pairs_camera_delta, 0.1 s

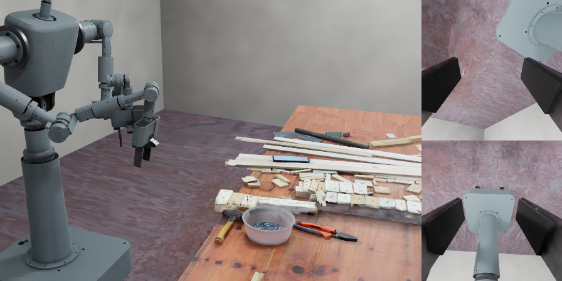R -276 80 1962, -18 90 40, -34 32 -88, 67. L -356 7 2186, -3 85 53, -99 4 -13, 79. Base. Camera 868, 0 -94 -34

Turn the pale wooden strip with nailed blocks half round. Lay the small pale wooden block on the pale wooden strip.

R: position x=+0 y=+0 z=+0 rotation rx=-0.1 ry=+0.0 rz=-0.1 grip=-1 | L: rotation rx=+0.0 ry=+0.0 rz=+0.0 grip=-1 | base forward=+10 left=-1 turn_left=+0.1
